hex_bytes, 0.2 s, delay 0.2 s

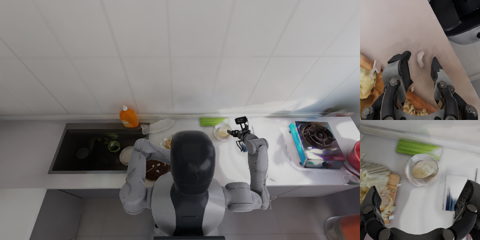R 382 1087 610, -21 59 78, 97 2 25, 121. L 99 1359 349, 14 99 -10, -55 0 -84, 29. Camera 1379, 0 85 53, 100 0 0

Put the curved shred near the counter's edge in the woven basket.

8008008008008008000007FB80081C809800813FCA
